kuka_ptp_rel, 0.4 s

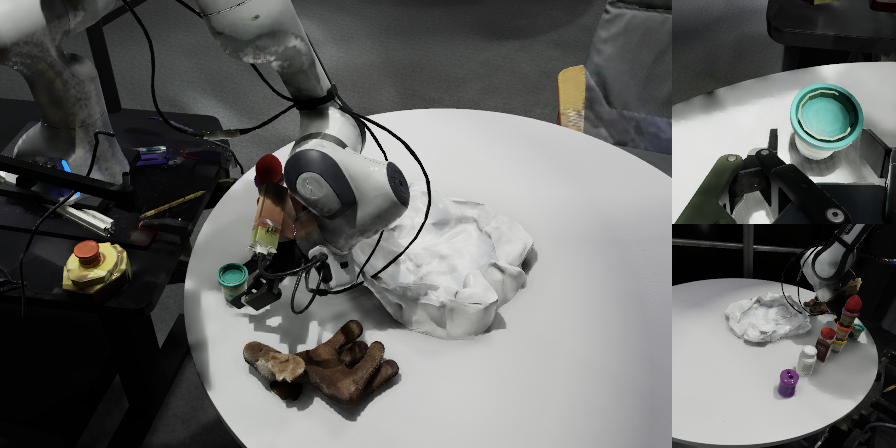R joints -18 38 3 -116 -21 110 -10, 350 -170 25, -71 -13 -69, -17 99 -1, 71. Camera 701 -905 906, -18 71 -68, 97 25 0

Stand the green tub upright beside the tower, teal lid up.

PTP_REL {A1 -0.55, A2 -11.59, A3 0.70, A4 -4.46, A5 1.54, A6 -4.82, A7 -2.76}
GRIP(70.4)
